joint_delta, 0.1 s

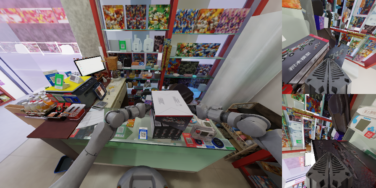R joints -80 -37 34 -117 141 -33 -41, 530 -337 284, 80 37 -47, -41 -25 -88, 0. L joints 59 21 19 -128 -128 0 47, 532 -59 277, 65 -66 -39, 51 0 86, 0. Base. Camera 62 23 743, 81 0 -58, 0 -100 1

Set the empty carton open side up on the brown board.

R500495507491513506488500 L495498499488500491514500 B500500500
